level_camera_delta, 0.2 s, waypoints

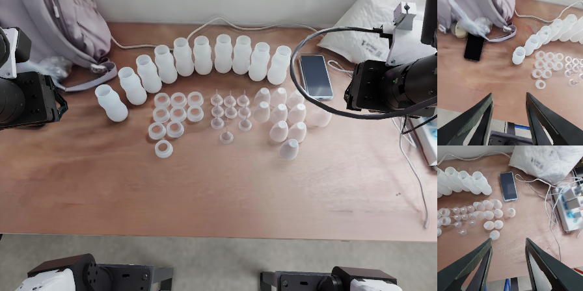R 248 338 256, 8 85 52, 99 1 -17, 53. L -291 335 233, -9 86 49, 98 0 18, 52. Camera 564, 0 90 43, 100 1 0

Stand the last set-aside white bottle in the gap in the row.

R509503476497500501499 L500500500500500500501
